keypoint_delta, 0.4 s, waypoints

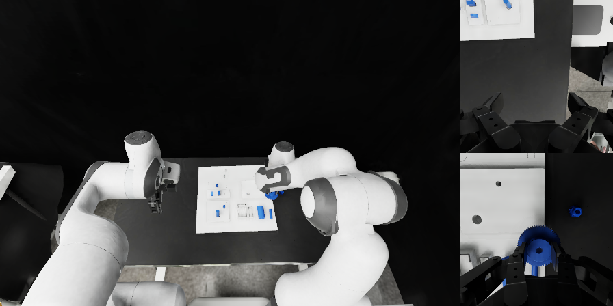R 228 1002 614, 2 100 0, 100 -2 4, 31. L -234 786 438, -1 100 -2, 1 -2 -100, 85. Camera 1093, 2 76 65, 100 -2 0

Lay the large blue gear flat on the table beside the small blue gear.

R578505454530500501468501499
